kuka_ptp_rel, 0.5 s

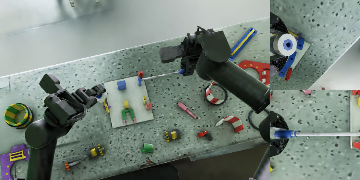R joints -63 -47 68 -90 17 36 85, 510 -285 60, -1 2 -100, 100 5 -1, 18. L joints -14 19 -14 -118 124 26 89, 447 76 112, 38 -38 -84, 48 -69 54, 43. Camera 148 -13 1018, 31 -5 -95, -17 -99 0

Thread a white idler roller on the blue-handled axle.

R: GRIP(0.0)
L: PTP_REL {A1 -14.23, A2 4.08, A3 -19.91, A4 4.63, A5 6.30, A6 -36.19, A7 0.01}
L: GRIP(0.0)
